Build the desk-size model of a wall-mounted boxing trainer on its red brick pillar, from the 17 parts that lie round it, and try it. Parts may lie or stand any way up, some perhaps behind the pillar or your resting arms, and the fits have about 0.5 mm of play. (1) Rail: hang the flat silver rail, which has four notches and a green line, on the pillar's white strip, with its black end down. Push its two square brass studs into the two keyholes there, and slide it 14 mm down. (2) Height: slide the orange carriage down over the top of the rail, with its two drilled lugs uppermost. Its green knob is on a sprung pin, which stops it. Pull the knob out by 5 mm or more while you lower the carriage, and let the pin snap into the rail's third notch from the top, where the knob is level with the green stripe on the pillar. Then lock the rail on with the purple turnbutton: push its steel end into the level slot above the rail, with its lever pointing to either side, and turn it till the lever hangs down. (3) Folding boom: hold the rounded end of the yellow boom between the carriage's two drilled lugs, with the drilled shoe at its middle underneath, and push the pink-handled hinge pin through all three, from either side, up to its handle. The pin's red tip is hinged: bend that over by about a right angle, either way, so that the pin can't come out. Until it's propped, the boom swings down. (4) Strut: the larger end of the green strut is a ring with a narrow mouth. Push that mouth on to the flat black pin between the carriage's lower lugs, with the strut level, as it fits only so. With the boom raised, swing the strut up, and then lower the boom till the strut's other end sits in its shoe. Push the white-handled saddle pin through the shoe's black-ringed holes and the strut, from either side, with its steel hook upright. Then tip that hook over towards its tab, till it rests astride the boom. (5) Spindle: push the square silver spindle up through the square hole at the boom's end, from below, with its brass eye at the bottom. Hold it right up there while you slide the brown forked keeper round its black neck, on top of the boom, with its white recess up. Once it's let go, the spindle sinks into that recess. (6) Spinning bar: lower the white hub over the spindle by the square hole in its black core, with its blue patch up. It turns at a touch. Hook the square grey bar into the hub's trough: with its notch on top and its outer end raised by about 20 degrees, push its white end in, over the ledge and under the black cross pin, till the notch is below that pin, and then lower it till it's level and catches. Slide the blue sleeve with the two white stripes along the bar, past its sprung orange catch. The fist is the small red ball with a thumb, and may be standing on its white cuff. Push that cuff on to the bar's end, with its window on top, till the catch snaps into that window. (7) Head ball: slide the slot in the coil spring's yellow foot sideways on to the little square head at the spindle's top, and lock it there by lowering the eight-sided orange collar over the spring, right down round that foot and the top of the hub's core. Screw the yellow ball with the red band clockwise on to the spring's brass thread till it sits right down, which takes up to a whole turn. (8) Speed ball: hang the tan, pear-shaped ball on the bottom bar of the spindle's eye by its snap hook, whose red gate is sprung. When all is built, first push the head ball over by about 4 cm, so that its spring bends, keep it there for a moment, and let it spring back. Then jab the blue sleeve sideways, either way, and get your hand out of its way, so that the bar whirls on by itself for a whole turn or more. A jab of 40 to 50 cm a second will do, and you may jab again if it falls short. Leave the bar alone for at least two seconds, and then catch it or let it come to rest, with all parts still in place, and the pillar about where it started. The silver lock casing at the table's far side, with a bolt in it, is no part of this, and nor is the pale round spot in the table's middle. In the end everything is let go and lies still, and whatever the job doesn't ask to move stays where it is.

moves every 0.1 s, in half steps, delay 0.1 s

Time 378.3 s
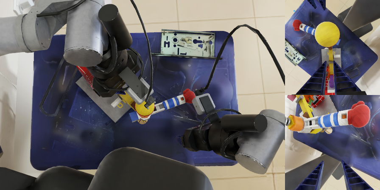C579 R528743268451586516585543531044e610657223 L492716293525594476429501430017e414657297

hold
hold
R500498502500500498460 L510502491
R500498502500500498460 L519504483
R498500502500500500472 L530504471
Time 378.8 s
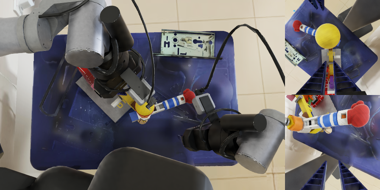C579 R528743268452586515585542531019e610657223 L493716291525594476429501430017e415657297

R500500500500500500492 L536504467500500502500
L524502478
L515504484
L518506481
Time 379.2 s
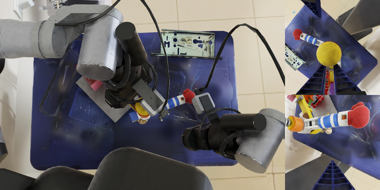C579 R528743268452586516585542531000e610657223 L499717286524594476429500430017e420658299

L520506479
L517506484
L513504487
L508502492
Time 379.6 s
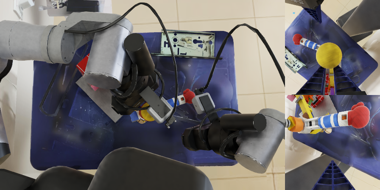C579 R528743268452586516585542531000e610657223 L503718283524594476429500429017e424659300

L506502492
L506502492
L508502490
L510502490e508512500
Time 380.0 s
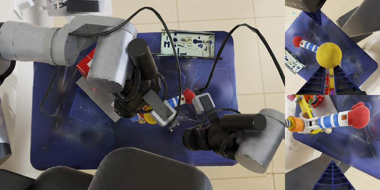C579 R528743268452586516585542531000e610657223 L504718281524594476429500429017e425660300

L510504490e510512500
L508502492
L503500495
L501500496
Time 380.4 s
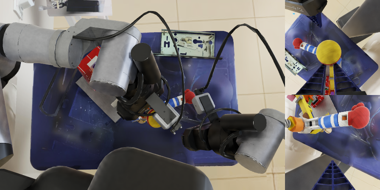C579 R528743268452586516585542531000e610657223 L505719280524594477429500430017e427661300

hold
hold
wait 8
L490496510500500500517
L480490521500500500517
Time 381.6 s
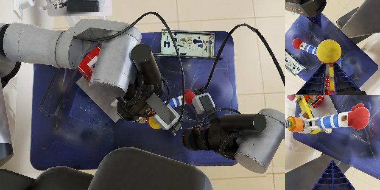C579 R528743268452586516585542531000e610657223 L505719280524594476429500430021e426661300

L466484539500496500509
L456478549
L459480546
L461478544498492502500
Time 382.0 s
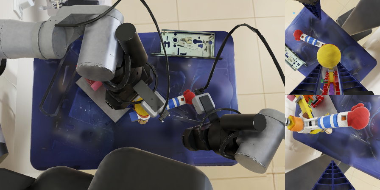C579 R528743268452586516585542531000e610657223 L498715286524594476429500430033e419658299

L459474544497490503500
L463474543498490502500
L477486526500492502500
L467476534499490504500
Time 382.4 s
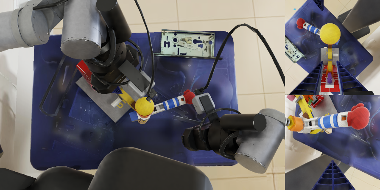C579 R528743268452586516585542531000e610657223 L491710294525594475433498426033e414655297

L448462551497484505500
L467472543500486502500
L489492515
L497500503
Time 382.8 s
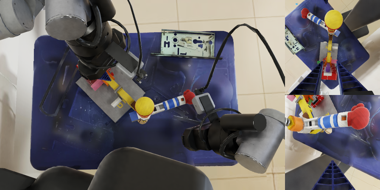C579 R528743268452586516585542531000e610657224 L485705300525594476439496421033e410652296

L497500503
L497500503
L497500503
L497500503
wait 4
R467498590500502500500
R436498677500504500500
R453418673
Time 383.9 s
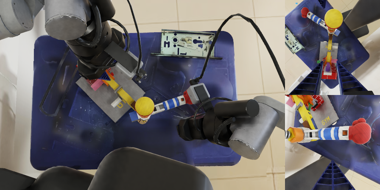C579 R523743279452586515585543530000e606659231 L484705301525594476439496421033e410652295

R487348622
R522368587e483462526
R552422556e500486502
R536470525
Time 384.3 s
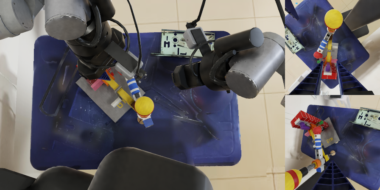C579 R523720302452586516586542531000e597655246 L484705301525594476439496421033e410652295

R511490512
hold
hold
hold
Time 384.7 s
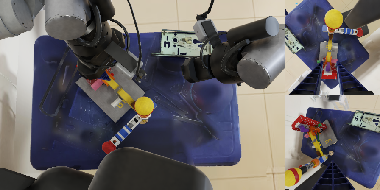C579 R526717305452586517586542530000e598654245 L484705301525594476439496421033e410652295

hold
hold
hold
hold
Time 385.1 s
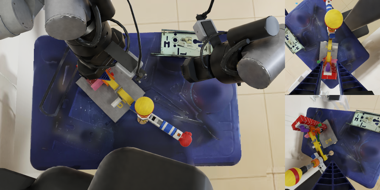C579 R526717305452586517586542529000e598654245 L484705301525594476439496421033e410652295

hold
hold
hold
hold
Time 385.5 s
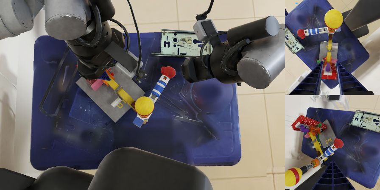C579 R526717305452586517586542529000e598654245 L484705301525594476439496421033e410652295

hold
hold
hold
hold
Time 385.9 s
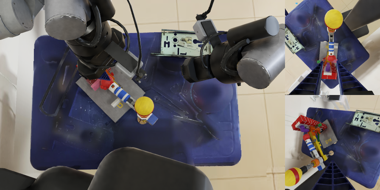C579 R526717305452586517586542529000e598654245 L484705301525594476439496421033e410652295

hold
hold
hold
hold
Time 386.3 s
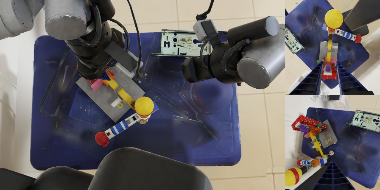C579 R526718305452586516586542529000e598654245 L484705301525594476439496421033e410652295

hold
hold
hold
hold
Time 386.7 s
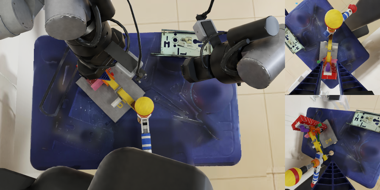C579 R526718305452586516586542529000e598654245 L484705301525594476439496421033e410652295

hold
hold
hold
hold
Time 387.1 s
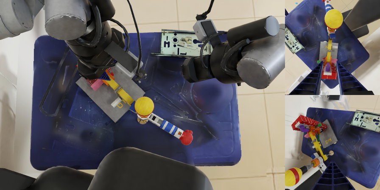C579 R526718305452586516586542529000e598654245 L484705301525594476439496421033e410652295

hold
hold
hold
hold
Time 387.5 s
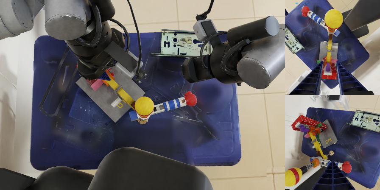C579 R526718305452586516586542529000e598654245 L484705301525594476439496421033e410652295

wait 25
R505490497500500500540
R511480495500500500540
R519462496500500500539
R523450495500500500519
R516466500502500500506
